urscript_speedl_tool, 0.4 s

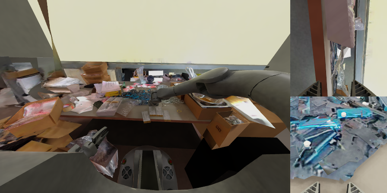R 77 545 728, -2 74 67, 100 0 2, 35. L -297 534 397, 33 0 94, 0 -100 0, 38. Base. Camera 564, 0 51 86, 100 0 0

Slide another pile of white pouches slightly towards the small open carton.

speedl(in_tool([-0.014, -0.003, -0.013, 0.01, 0.00, 0.00]), a=5) # right
rq_move(178) # right
speedl(in_tool([0.000, 0.000, 0.000, 0.00, 0.00, 0.00]), a=5) # left
rq_move(171) # left
set_base([0.000, 0.000, 0.000])
